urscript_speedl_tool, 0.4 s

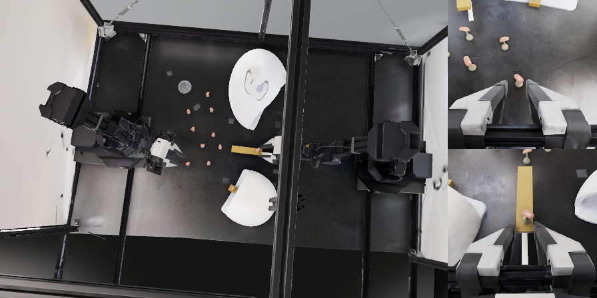R 116 1450 205, -80 60 9, 10 -1 100, 23. L -163 1437 175, 74 62 -26, -33 0 -94, 22. Camera 1488, -1 99 15, 100 1 0

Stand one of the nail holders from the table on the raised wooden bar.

speedl(in_tool([0.000, 0.000, 0.000, 0.00, 0.00, 0.00]), a=5) # right
rq_move(255) # right
speedl(in_tool([0.002, 0.002, 0.011, 0.00, 0.00, 0.00]), a=5) # left
rq_move(159) # left
